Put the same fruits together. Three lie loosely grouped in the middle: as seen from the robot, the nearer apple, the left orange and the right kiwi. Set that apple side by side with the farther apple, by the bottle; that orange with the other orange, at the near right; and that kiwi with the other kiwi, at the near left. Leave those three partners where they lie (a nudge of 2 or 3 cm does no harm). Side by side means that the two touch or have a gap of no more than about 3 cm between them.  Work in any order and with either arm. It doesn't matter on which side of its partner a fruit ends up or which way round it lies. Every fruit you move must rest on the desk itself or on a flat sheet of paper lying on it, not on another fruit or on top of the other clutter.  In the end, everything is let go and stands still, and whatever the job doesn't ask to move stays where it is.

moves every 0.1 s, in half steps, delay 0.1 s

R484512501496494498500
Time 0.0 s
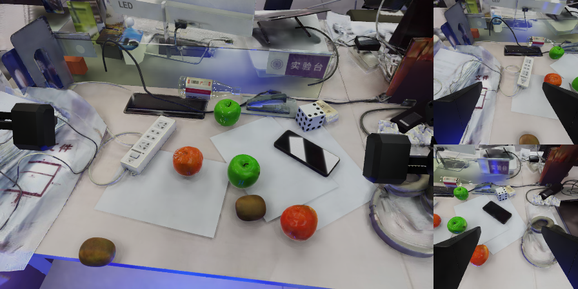C549 R574582317507563577600499492087 L424581331510564576599498488087

R470524501492486497500
R446544501486474495500
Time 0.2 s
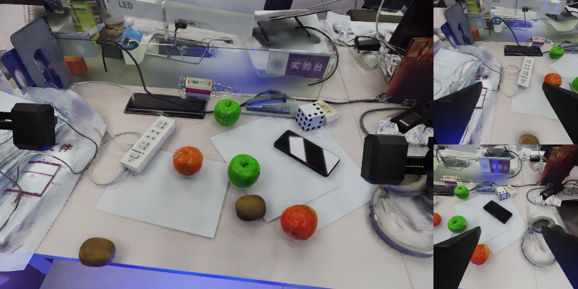C549 R571584318505565576600497496087 L424581331510564576599498488086

R430558500481468492500
R408572500477458490500
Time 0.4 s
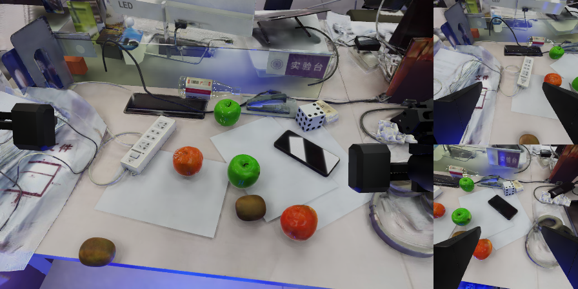C549 R564590318498570571600495508087 L424581331510564576599498488086

R398580501475454488500
R394584502473452488500
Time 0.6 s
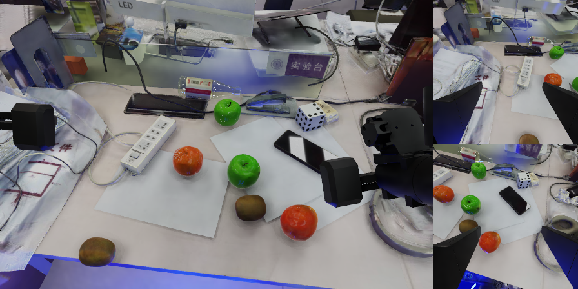C549 R556595318492574566598493520087 L424581331510564576599498488086

R392582502473450490500
R396588504473450488500
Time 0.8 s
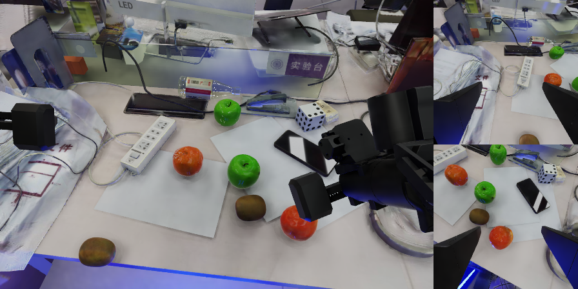C549 R542606318482582554591493541087 L424581331510564576599498488086

R402590507473450488500
R425584511477458490500
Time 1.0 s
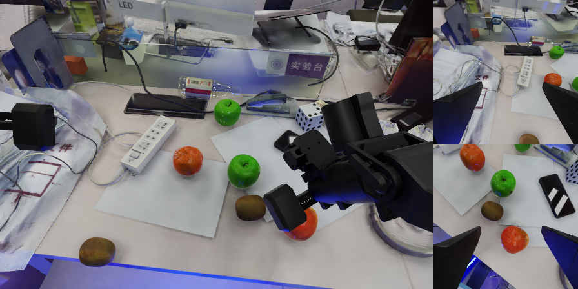C549 R535613318478587545584493553087 L424581331510564576599498488086

R445574513481464492500
R467554511489480495500
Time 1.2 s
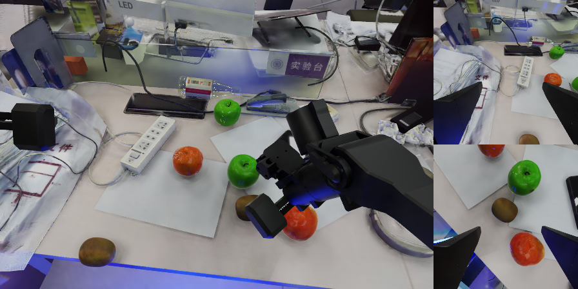C549 R527622319475591534576496565087 L424581331510564576599498488086

R481536510496490498500
R492516505
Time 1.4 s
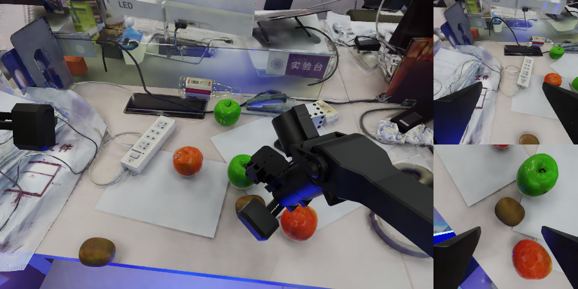C549 R524628320474592530571497570087 L424581331510564576599498488086

R498504502
hold
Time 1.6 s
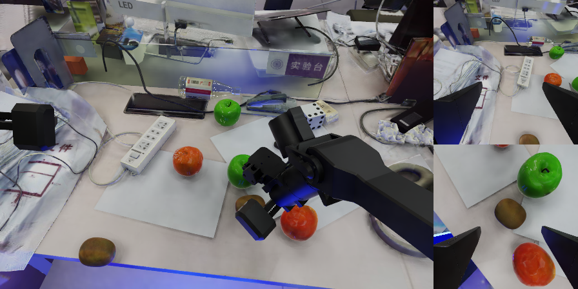C549 R524629320474592529571497571087 L424581331510564576599498488086

hold
R493516507500504500500
R485532515500508500500
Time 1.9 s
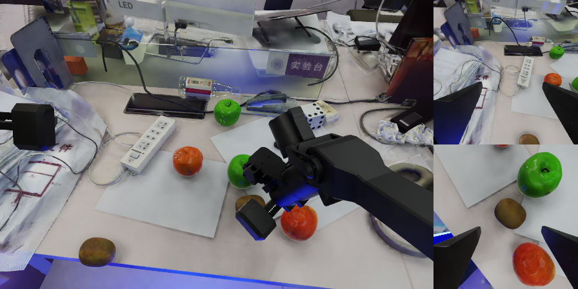C549 R524629321474592530571497571087 L424581331510564576599498488086

R482556522498512500500
R480568526500516500500
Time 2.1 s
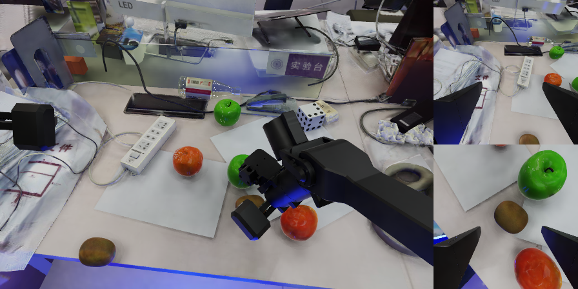C549 R521634323475592530574497568087 L424581331510564576599498488086

R484562522500510500500
R488550517
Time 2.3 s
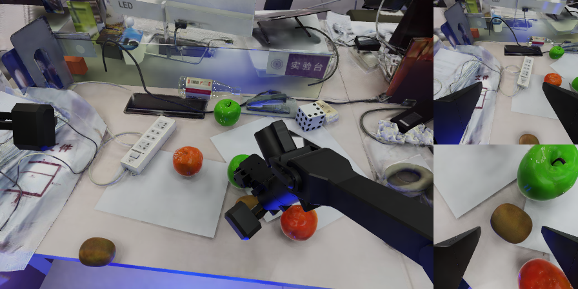C549 R520641325477592532577497564087 L424581331510564576599498488086

R493530513
R495520507
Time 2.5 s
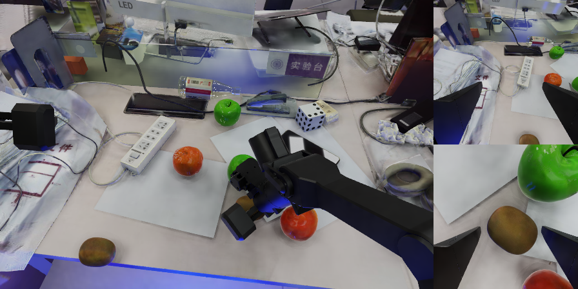C549 R519645326477592532577497564087 L424581331510564576599498488086

R496508502
hold
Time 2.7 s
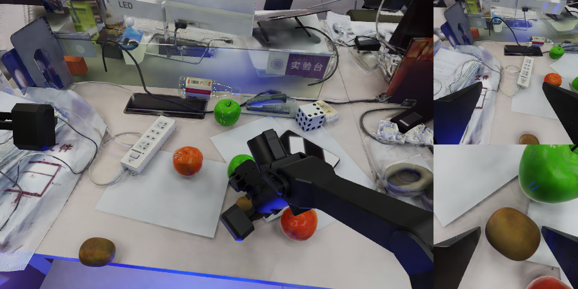C549 R519646326477592532577497564087 L424581331510564576599498488086

hold
hold
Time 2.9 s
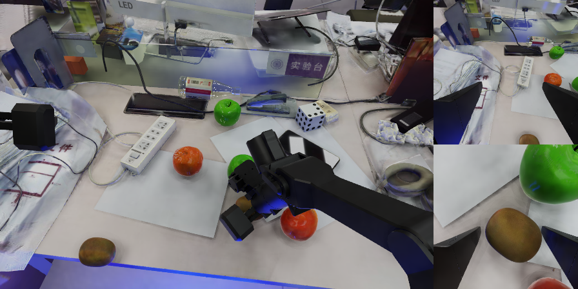C549 R519646326477592532577497564087 L424581331510564576599498488086

hold
R500502500500500500460
R500498500500498500460
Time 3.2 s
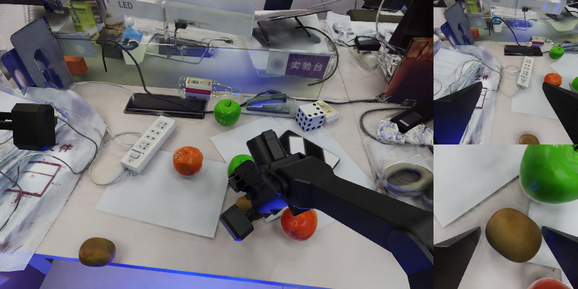C549 R519646326477592531577497564079 L424581331510564576599498488086

R500500500500500500460
R502498500500500500460
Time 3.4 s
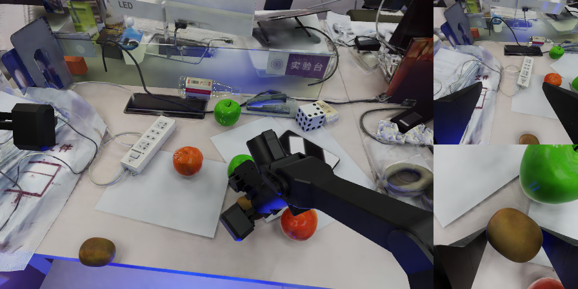C549 R519646326477592531577497564063 L424581331510564576599498488086

R500498498500500500460
R500500500500500500460
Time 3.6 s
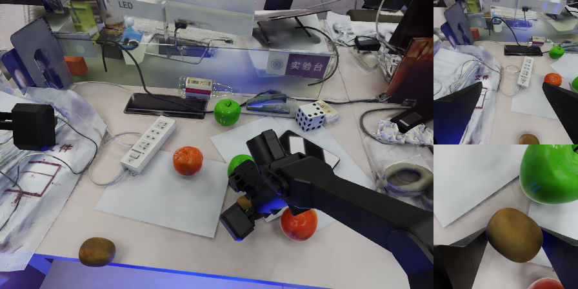C549 R519646326477592531577497564063 L424581331510564576599498488086

R500482500
R500466498
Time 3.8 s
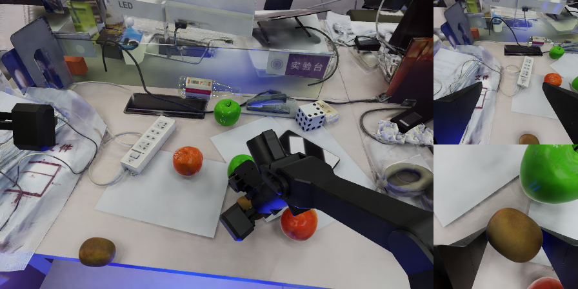C549 R519645326477592531577497564063 L424581331510564576599498488086

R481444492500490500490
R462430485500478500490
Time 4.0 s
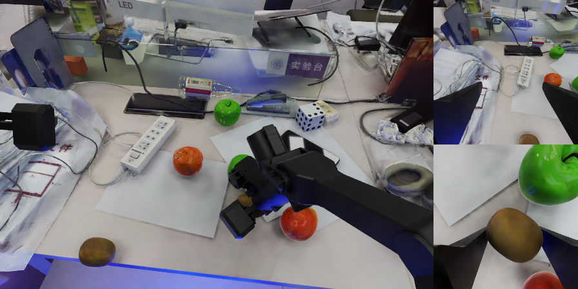C549 R518642326477592531576497565063 L424581331510564576599498488086

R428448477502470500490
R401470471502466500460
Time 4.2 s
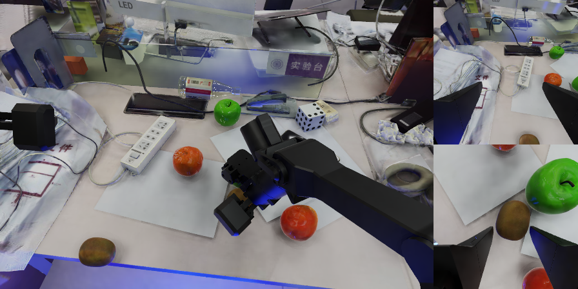C549 R511633324474592529568497573029 L424581331510564576599498488086

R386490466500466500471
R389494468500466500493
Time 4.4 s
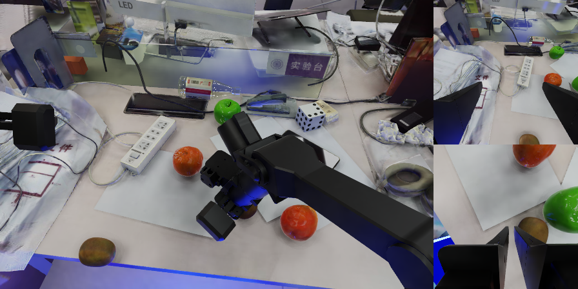C549 R499632321470592525560497580000 L424581331510564576599498488086

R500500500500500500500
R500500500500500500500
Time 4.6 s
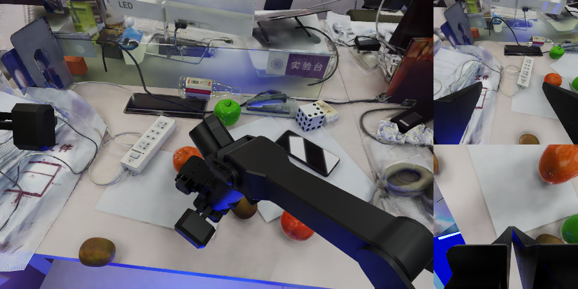C549 R493632319469592523554497584000 L424581331510564576599498488086

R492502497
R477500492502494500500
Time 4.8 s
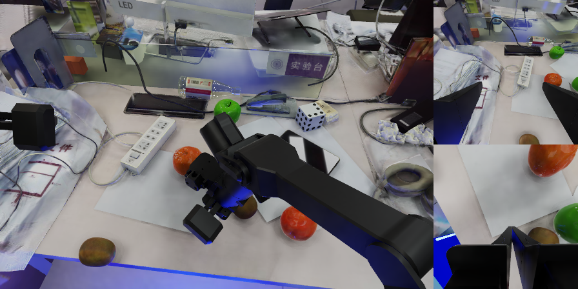C549 R493632318469592523555497584000 L424581331510564576599498488086

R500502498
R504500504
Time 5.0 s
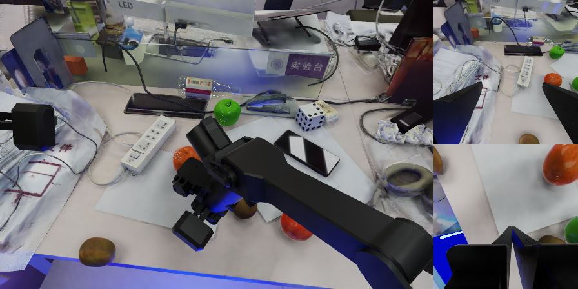C549 R494633319469592524555497584000 L424581331510564576599498488086

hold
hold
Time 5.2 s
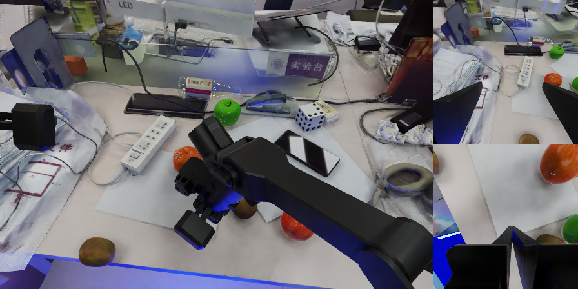C549 R493633319469592524555497584000 L424581331510564576599498488086

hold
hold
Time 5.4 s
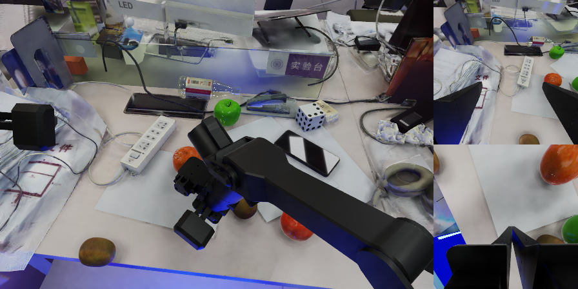C549 R493633319469592524555497584000 L424581331510564576599498488086

R518496502498508500540
R535494505498518500540
R563490508500534500540
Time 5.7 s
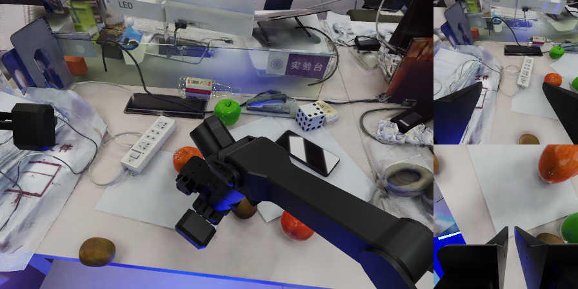C549 R497632319470592524559498581030 L424581331510564576599498488086

R581486511500546500540
R587486512500548502538
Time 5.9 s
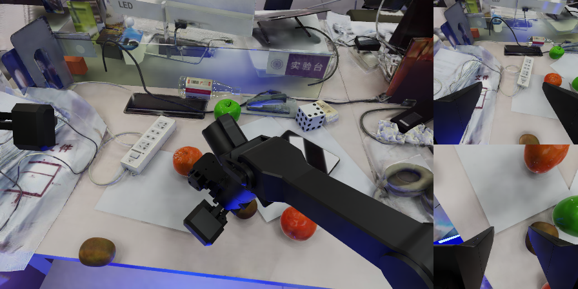C549 R505630320474592529571497571060 L424581331510564576599498488086

R583486510500546502527
R561490506500528500505
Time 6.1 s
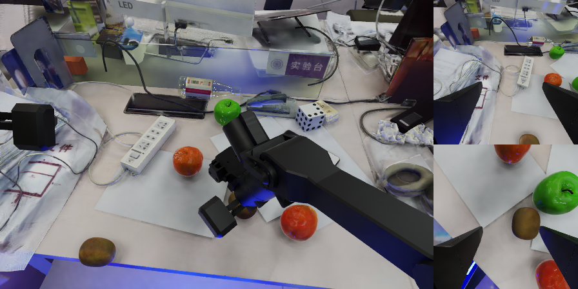C549 R513629322478592533581498558088 L424581331510564576599498488086

R539492504500514500500
R520498502
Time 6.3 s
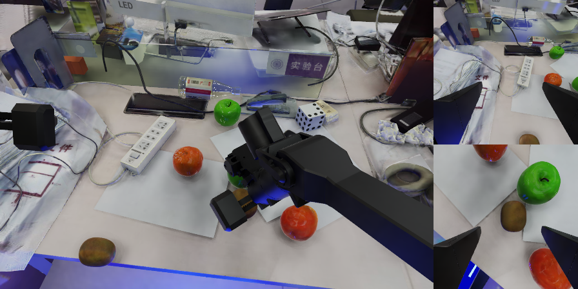C549 R518627322481592535585497553086 L424581331510564576599498488086

R506502497
hold
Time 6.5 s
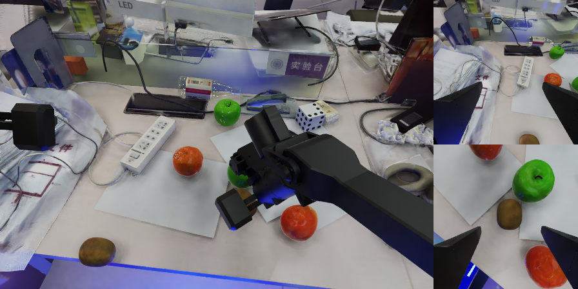C549 R519628322481592535585497553086 L424581331510564576599498488086

hold
hold
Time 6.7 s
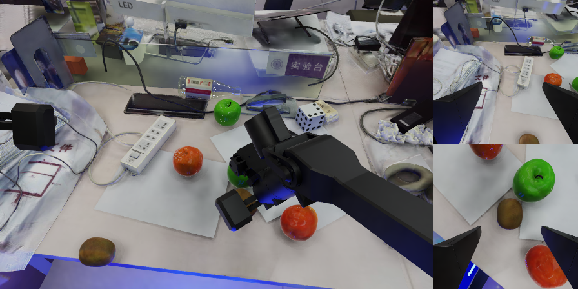C549 R519628322481592535585497553086 L424581331510564576599498488086

hold
R495518509500502500500
R492538517
R486562525498504500500
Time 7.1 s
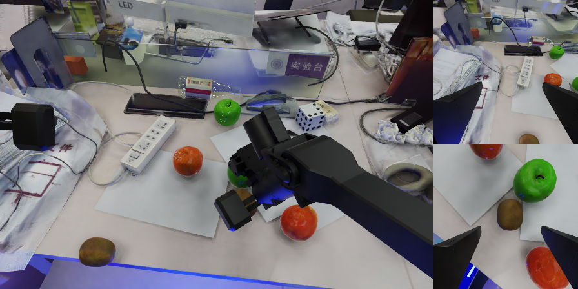C549 R518631324481592535585497553086 L424581331510564576599498488086

R483574532500506500500
R484566528
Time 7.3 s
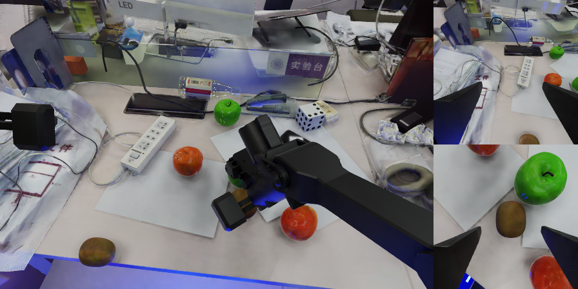C549 R517636326481592535586498552086 L424581331510564576599498488086

R490552521
R493532515
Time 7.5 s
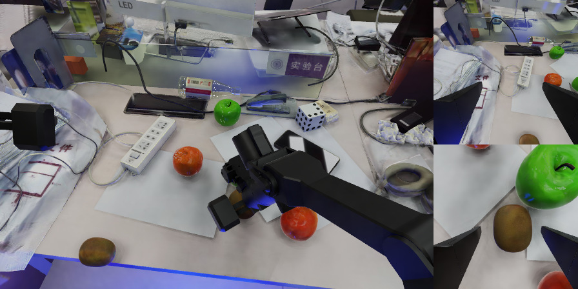C549 R515643328482592535586497551086 L424581331510564576599498488086

R495520509
R498510504
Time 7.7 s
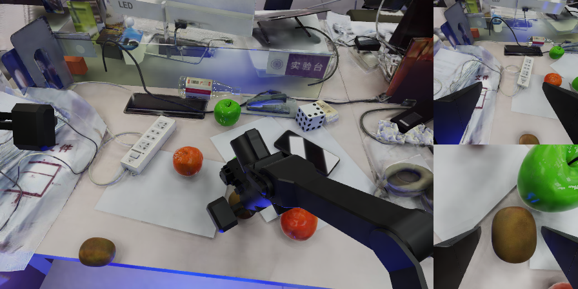C549 R514646329482592535586497551086 L424581331510564576599498488086

hold
hold
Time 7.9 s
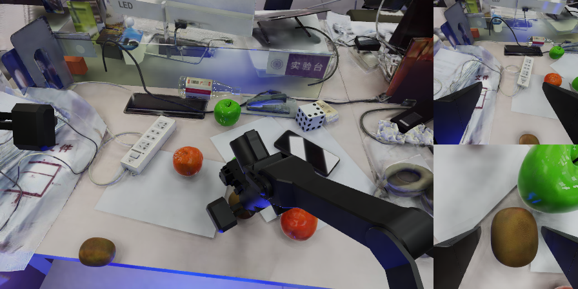C549 R514647329482592535586497551086 L424581331510564576599498488086

hold
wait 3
R500500500498500500460
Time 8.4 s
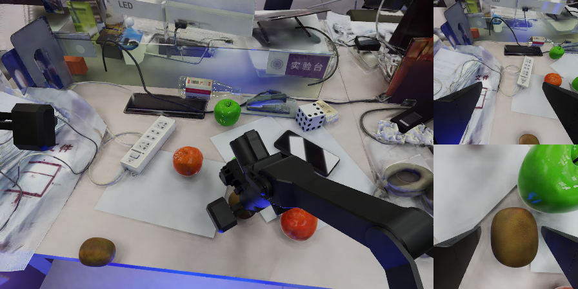C549 R514647329482592535586497551086 L424581331510564576599498488086

R500498500500500500460
R500500500500500500460
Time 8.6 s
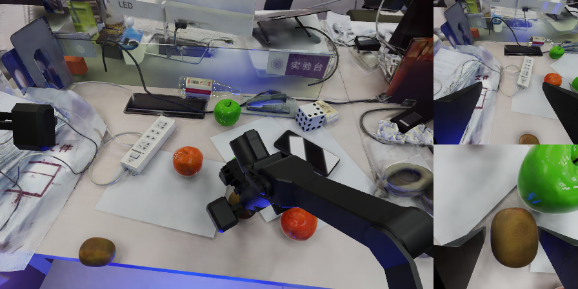C549 R514647329482592535586497551062 L424581331510564576599498488086

R500502500500500500460
R498500500500500502460
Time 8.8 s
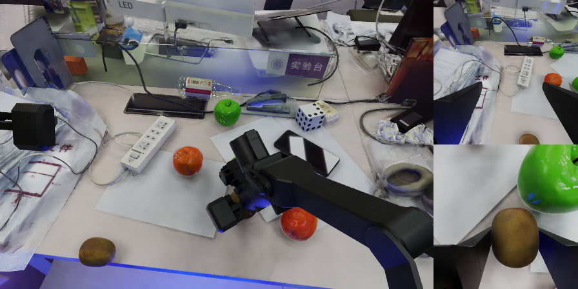C549 R514647329482592535586497550051 L424581331510564576599498488086

R500500500500500500460
R502500500500500500460
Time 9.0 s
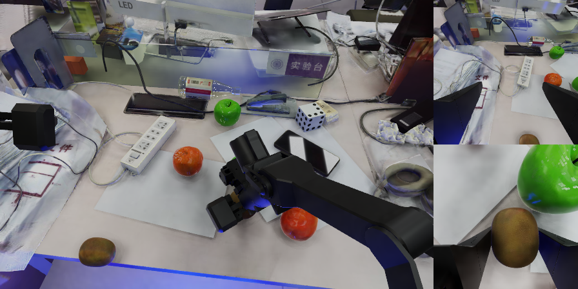C549 R514647329482592535586497550051 L424581331510564576599498488086

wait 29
R500482500
R498464498
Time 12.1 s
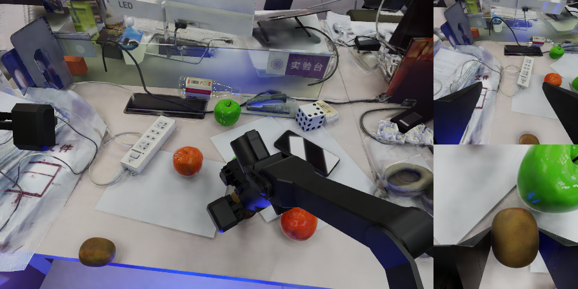C549 R515646329482592535586498550050 L424581331510564576599498488086

R481442492500488500490
R468430485500476498490
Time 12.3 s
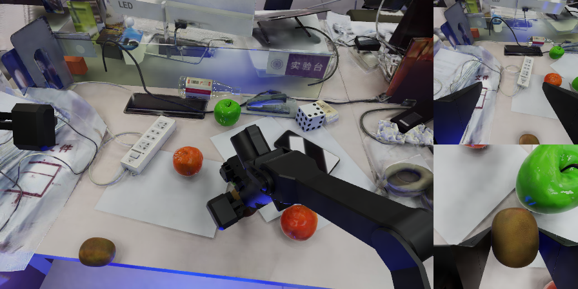C549 R514642329482592535586498551050 L424581331510564576599498488086

R435448474502464498490
R409468466502460500490
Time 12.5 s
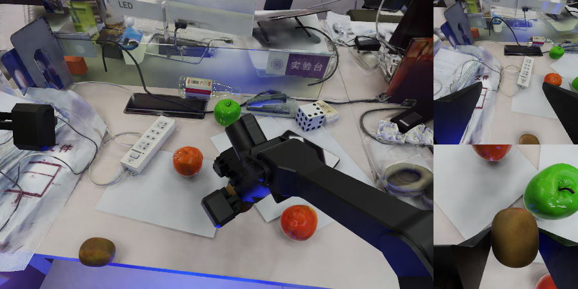C549 R508634327478592533578497562050 L424581331510564576599498488086

R394488462500458500490
R394496462500458498490
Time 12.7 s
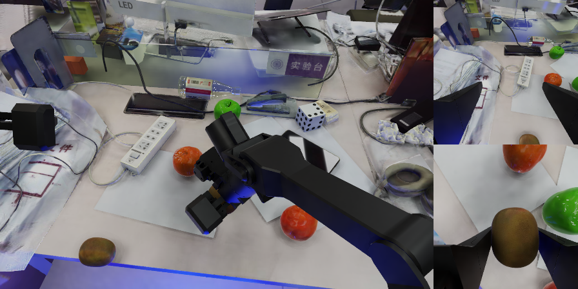C549 R496633323473592529568497573050 L424581331510564576599498488086

R394498462500456498490
R392500460500456498490
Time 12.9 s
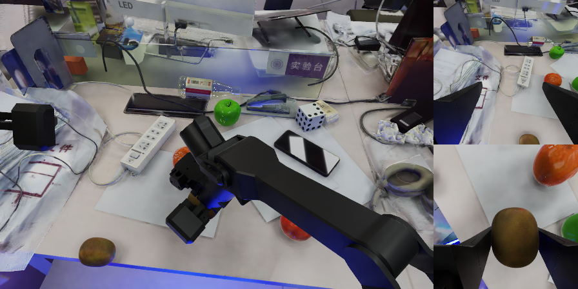C549 R486633319470592524557497582050 L424581331510564576599498488086

R392498460500458500490
R394498462502458500490
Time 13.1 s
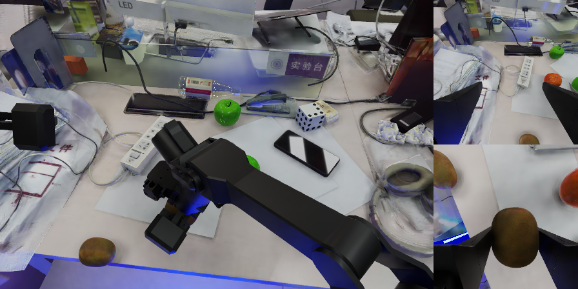C549 R475633315466592519544497590050 L424581331510564576599498488086

R407498466502464500490
R421498471502468498490
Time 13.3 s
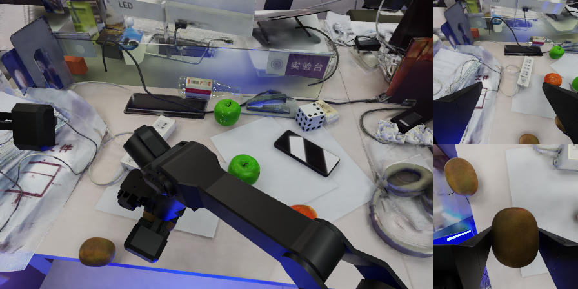C549 R467633312464592516533497594050 L424581331510564576599498488086

R446500481500478498490
R465498489500486500490
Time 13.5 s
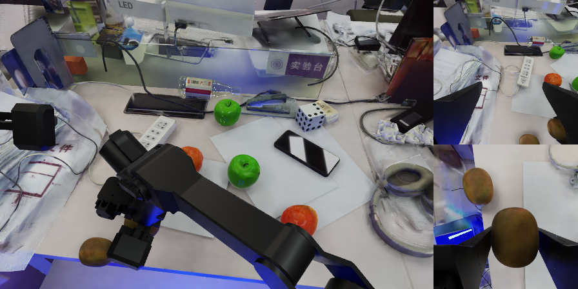C549 R458633309463592512522497597050 L424581331510564576599498488086

R483500494500494500490
R496500498
